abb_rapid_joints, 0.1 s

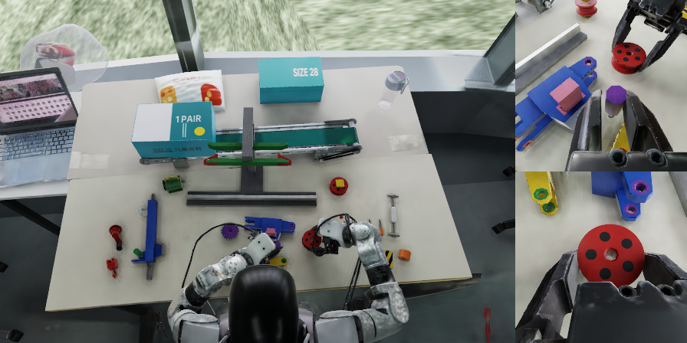R joints -22 -49 8 1 13 13 74, 258 -143 28, 13 71 -69, 99 -17 1, 53. L joints -28 27 -24 -47 -45 73 6, 232 -39 80, 48 -71 -51, -83 -56 0, 16. Camera -30 8 1063, 45 0 -90, -3 -100 -2
T_ROB_R: MoveAbsJ [-22.0,-49.5,7.8,1.0,12.6,13.5,74.1], vmax, fine, tool0;
T_ROB_R: g_MoveTo 53.4;
T_ROB_L: MoveAbsJ [-27.7,26.9,-23.8,-46.6,-44.7,72.9,5.7], vmax, fine, tool0;
T_ROB_L: g_MoveTo 15.5;

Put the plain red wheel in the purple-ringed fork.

T_ROB_R: MoveAbsJ [-26.2,-48.1,9.6,7.4,11.2,10.9,75.7], vmax, fine, tool0;
T_ROB_R: g_MoveTo 12.9;
T_ROB_L: g_MoveTo 0.0;
